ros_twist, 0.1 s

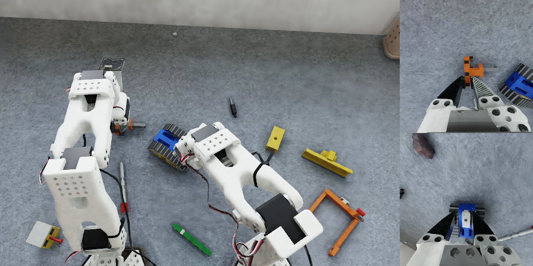R 182 13 37, 21 14 -97, -82 56 -10, 14. L 237 136 32, 0 -1 -100, 2 -100 1, 7. Camera -2 0 553, 41 -1 -91, 3 -100 3

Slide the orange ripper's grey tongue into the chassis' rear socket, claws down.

right_twist: {linear: {x: 0.000, y: 0.000, z: 0.000}, angular: {x: 0.00, y: 0.00, z: 0.00}}
right_gripper: {position: 0.000}
left_twist: {linear: {x: 0.006, y: -0.004, z: -0.002}, angular: {x: -0.02, y: -0.01, z: -2.00}}
left_gripper: {position: 0.000}
